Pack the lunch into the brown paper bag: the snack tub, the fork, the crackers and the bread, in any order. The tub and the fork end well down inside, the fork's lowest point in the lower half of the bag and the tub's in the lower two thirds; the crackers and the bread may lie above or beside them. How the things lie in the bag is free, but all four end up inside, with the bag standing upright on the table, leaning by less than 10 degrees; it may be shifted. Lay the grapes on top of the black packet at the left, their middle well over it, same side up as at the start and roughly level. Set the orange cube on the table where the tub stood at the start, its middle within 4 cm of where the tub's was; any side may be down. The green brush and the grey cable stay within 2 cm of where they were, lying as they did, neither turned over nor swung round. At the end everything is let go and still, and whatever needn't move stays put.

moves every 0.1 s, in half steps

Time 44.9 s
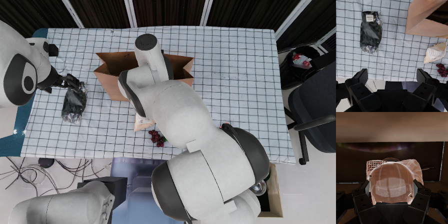C575 R479725344501600502600499494067e514601247 L404672314500600500600500506085e415592195

R499530501
R497518503501500501518
R497504503501500501518
R499496501501500501518
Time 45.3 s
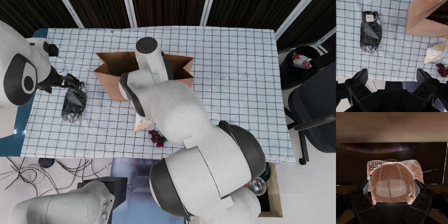C575 R479728344500600503600500494077e514602249 L404672314500600500600500506085e415592195

R500498500500500500512
hold
hold
hold
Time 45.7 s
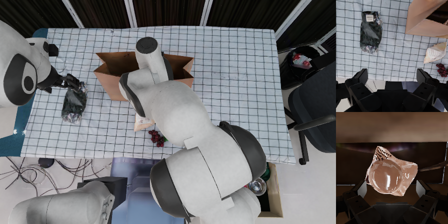C575 R479728344500600503600500494085e514602248 L404672314500600500600500506085e415592195

hold
hold
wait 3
R499468501 L517520498503506483500
R494438503 L533540497507512469500
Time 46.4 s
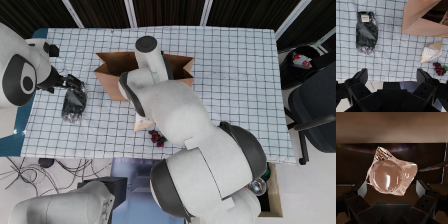C575 R479724344500600503600500494085e515601247 L406674314508600501600492503085e414592195

R490390501497500500500 L548568493516520452500
R489372500 L560578494520526446500
R487364501497500500500 L567578492525524447500
R487368501497500500500 L560576496524522453500
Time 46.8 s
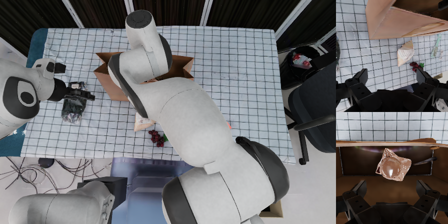C575 R476697345500600501600500495085e520596240 L418689313544589510589458482085e407592195

R494372500497508500500 L558568498525520460500
R500370500497516500500 L552566498525516463500
R546398482497522500500 L548562499525514471500
R589426466499526499500 L548558499525514474500
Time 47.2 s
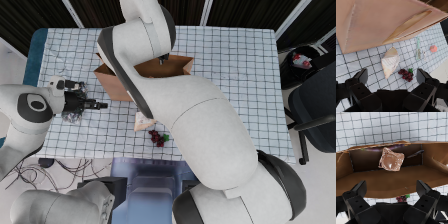C575 R481673344500600500598500481085e526593233 L429703311567572518573443462085e401591203

R623468456500524500500 L545556502525512480500
R625484452501522501500 L544556500525510482500
R622496452500520500500 L543556499524508488500
R622496455501520501500 L543554499524508488500
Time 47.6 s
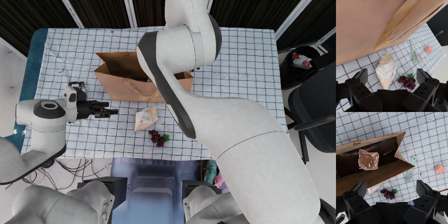C575 R508668334500600500593499464085e537590219 L439715311576561524563443447085e401590217

R622498455501522501500 L545558499526508492500
R625502452501522501500 L547560500527508494500
R623508453500520500500 L551564499528508498500
R622512455500520500500 L552566500530506500500
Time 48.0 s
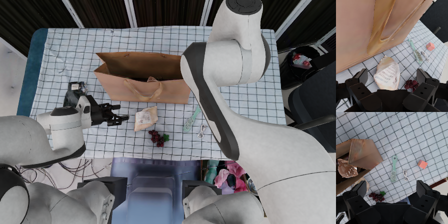C575 R536668325500600500586500449085e545590207 L448728310579553530557453432085e410592235

R619514458500520500500 L555572498530506502500
R615516456501520501500 L558574498531506504500
R587512468501514501500 L547560500527504505500
R560510477501508501500 L534544501521502505500
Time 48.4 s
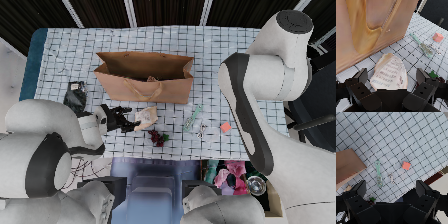C575 R558671317500600500578500438085e548591199 L459742309579549537555470422085e422598251

R522506491 L515516502510500502500
R503504497 L504504502
R494502500 L500496503
R497502500
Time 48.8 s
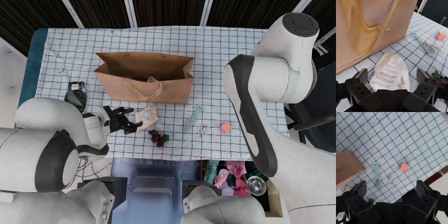C575 R560671316500600500578500437085e549591198 L460743309579548539556472422085e424599253

hold
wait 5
L501506501
L504512502
L504514502
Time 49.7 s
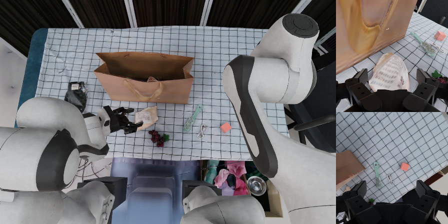C575 R560671316500600500578500438085e549591198 L460744309579548538555472422085e425600254

L506514503
L506514503
L506514503
L504514504
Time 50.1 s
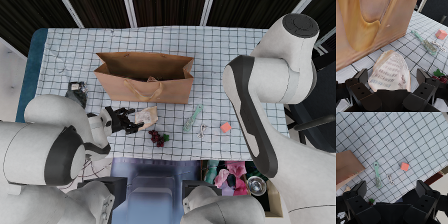C575 R560671316500600500578500438085e549591198 L461746309579548538555472422085e426602257

L504514504
L504514504
L506516503
L504514504
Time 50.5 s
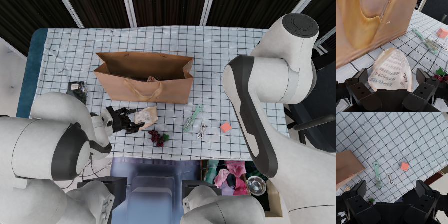C575 R560671316500600500578500438085e549591198 L462749310579548538555472422085e428604259

L504512504
L504514504
L504516504
L503514503
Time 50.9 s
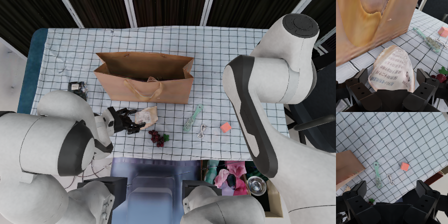C575 R560671316500600500578500438085e549591198 L463751310579548538555472422085e429605261

L503508503
hold
hold
hold
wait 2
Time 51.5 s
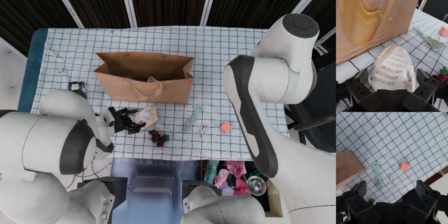C575 R560671316500600500578500438085e549591198 L463752310579548538555472422085e430606262

hold
hold
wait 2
L500500500500500500460
L500500500500500500460
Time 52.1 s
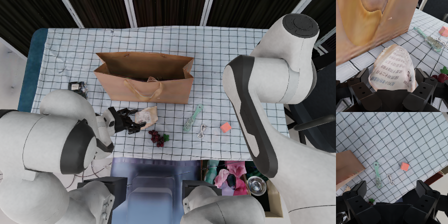C575 R560671316500600500578500438085e549591198 L463752310579548539555472422076e430606262

L500500500500500500460
L500500500500500500460
L500500500500500500460
L500498500500500500460
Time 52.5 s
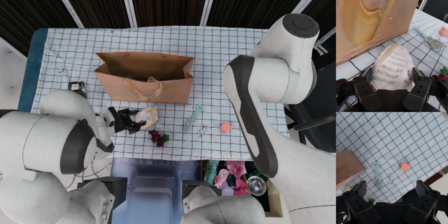C575 R560671316500600500578500438085e549591198 L463752310579548539555472422069e429606261

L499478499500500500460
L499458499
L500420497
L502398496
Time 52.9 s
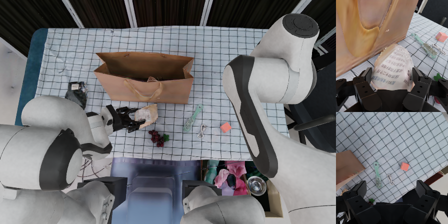C575 R560671316500600500578500438085e549591198 L463741311579548539556472422069e423599251

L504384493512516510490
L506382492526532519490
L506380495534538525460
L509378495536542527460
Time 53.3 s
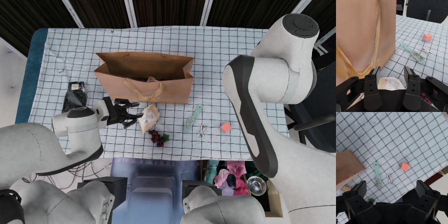C575 R560671316500600500578500438085e549591198 L465716310580552531537499407038e409590225

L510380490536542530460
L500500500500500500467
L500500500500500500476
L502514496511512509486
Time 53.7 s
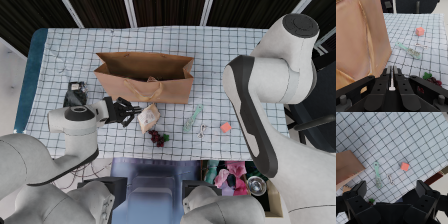C575 R560671316500600500578500438085e549591198 L466710309579555527526510404003e404589217

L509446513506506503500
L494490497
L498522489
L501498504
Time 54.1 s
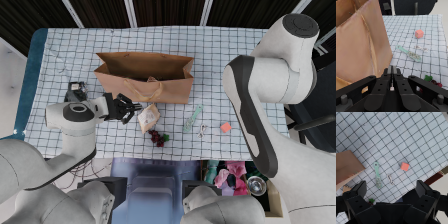C575 R560671316500600500578500438085e549591198 L466706310579555527525512404001e402590213

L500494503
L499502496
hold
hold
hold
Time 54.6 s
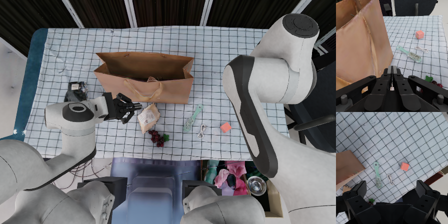C575 R560671316500600500578500438085e549591198 L466706310579555527525512404001e402590213

L499524499492486497540
L497546497483472497540
L499568496480466496540
L501564499479466495540
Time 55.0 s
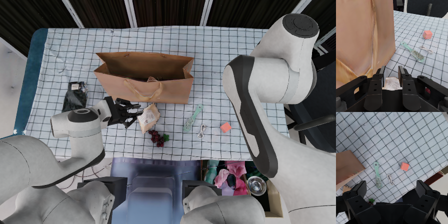C575 R560671316500600500578500438085e549591198 L465715309575556535544498410027e406589219

L497564503481464491540
L499564501482464489540
L500564500483464488540
L499564499482464489535
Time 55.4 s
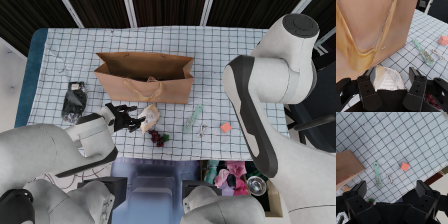C575 R560671316500600500578500438085e549591198 L464729309568556546566481427064e414591231

L497562500484464485526
L500564500485464484516
L499562499486468485507
L500554497488472487500
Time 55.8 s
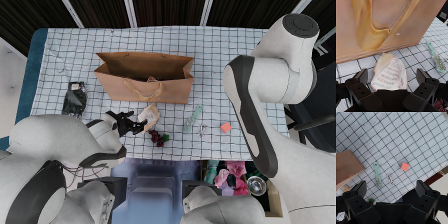C575 R560671316500600500578500438085e549591198 L463741308562555556578465449085e423594242

L501526501495484491500
L501508501
L501498504
hold
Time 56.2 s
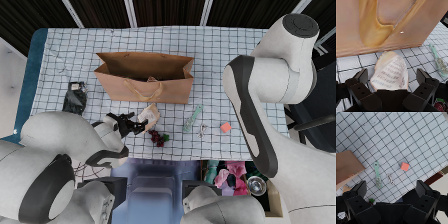C575 R560671316500600500578500438085e549591198 L463743308561554558579462452085e426596245

hold
hold
L501508501
L503512503
L506512503
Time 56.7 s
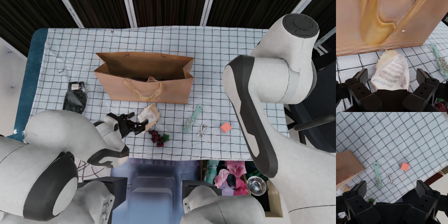C575 R560671316500600500578500438085e549591198 L463745309560555558580463453085e427597247

L504510504
L504510504
L503510503
L504512502
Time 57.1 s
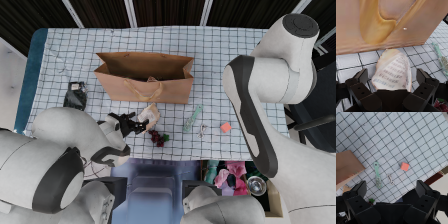C575 R560671316500600500578500438085e549591198 L464747309560555558580463453085e429598249

L504512502
L504512504
L503512503
L501512501
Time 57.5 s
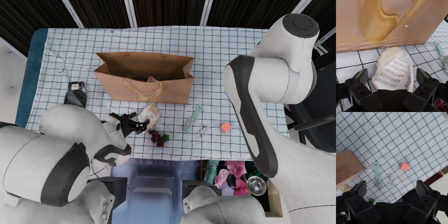C575 R560671316500600500578500438085e549591198 L464749310560555558580463453085e431600252

L501510499
L501510501
L501512501
L501512501
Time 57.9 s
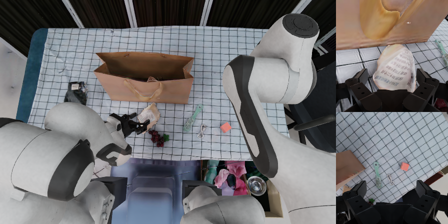C575 R560671316500600500578500438085e549591198 L464752310560555558580463453085e432602254

L500510500
L500500500
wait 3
L503500500
L504500499
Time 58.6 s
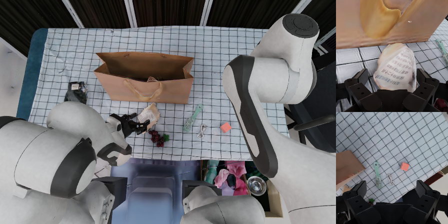C575 R560671316500600500578500438085e549591198 L464752310560554559580463453085e433602255

L504500499500500500473
L504500499500500500473
L504500499500500500477
L501502501500500500487
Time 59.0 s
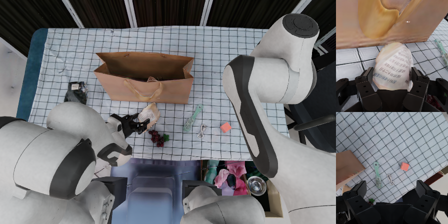C575 R560671316500600500578500438085e549591198 L465752310560554559580463452064e433602254

L501504501500500500494
L500502500500500500493
L500502500500500500493
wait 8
L496500496500506500490
L492500491499510501490
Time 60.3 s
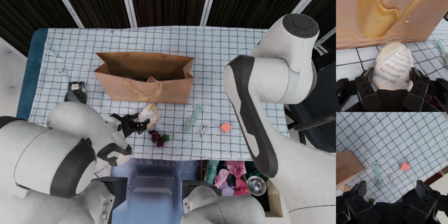C575 R560671316500600500578500438085e549591198 L465752310562554557579463450064e432602255

L488496487499514501490
L485494484500514500490
L486490485499514499490
L489488488499512499490
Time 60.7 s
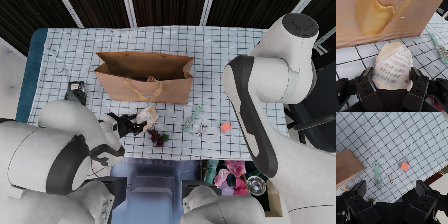C575 R560671316500600500578500438085e549591198 L462751307567555551574463443064e430601254

L495488494500506500490
L500492497
L503498497
hold
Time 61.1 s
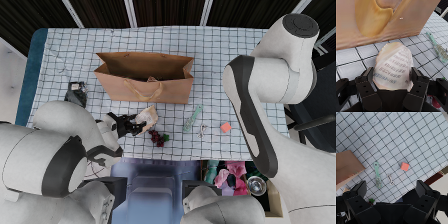C575 R560671316500600500578500438085e549591198 L462750307567555549573463442064e428600253

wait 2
L506476495501506499490
L507456490501510499490
L509424486499516499490
L508408485497520500490
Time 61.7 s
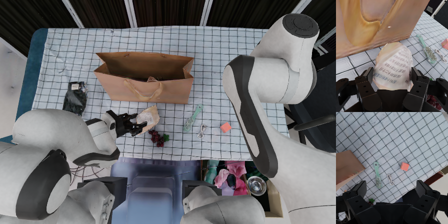C575 R560671316500600500578500438085e549591198 L464740305572554544567463436064e422595243

L508410488488516505490
L505422490480510508490
L510434490477508510490
L509438495478508509490
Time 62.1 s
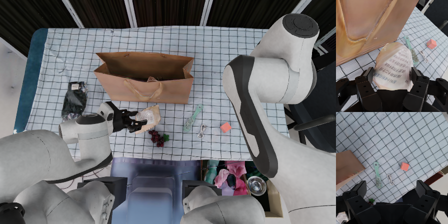C575 R560671316500600500578500438085e549591198 L466724303572563531564458436064e410589223

L502444496480506508490
L502446496481506506490
L500448497483506508490
L502446496483506508490
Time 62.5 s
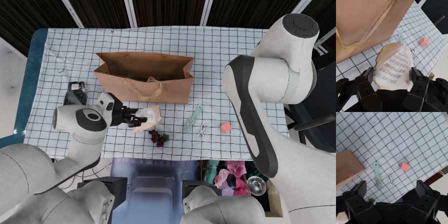C575 R560671316500600500578500438085e549591198 L467712303570569519564453439064e403590212

L500442497481504509490
L500438497480504511490
L503428497478502512490
L503422497476502512490
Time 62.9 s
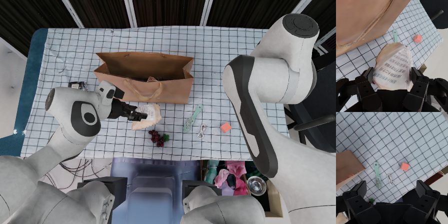C575 R560671316500600500578500438085e549591198 L469698302565576507566448445064e400591202

L502406496471500516490
L503396497468498521490
L506382500468492527490
L507380502466488529490
